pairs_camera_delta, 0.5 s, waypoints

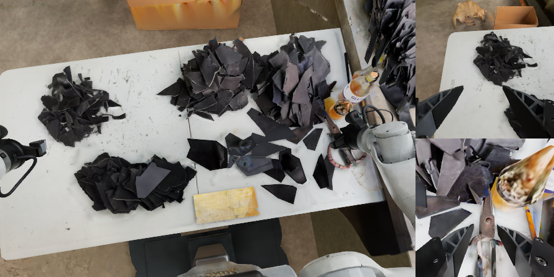R 420 -14 1009, -18 -13 98, 91 -40 11, 45. L -500 17 865, -4 -27 96, 100 -7 2, 78. Camera 987, 0 -24 -97

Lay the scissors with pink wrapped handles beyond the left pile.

R: position x=+1 y=-1 z=+2 rotation rx=+0.1 ry=+0.1 rz=+0.0 grip=+1 | L: position x=+0 y=+0 z=+0 grip=+1
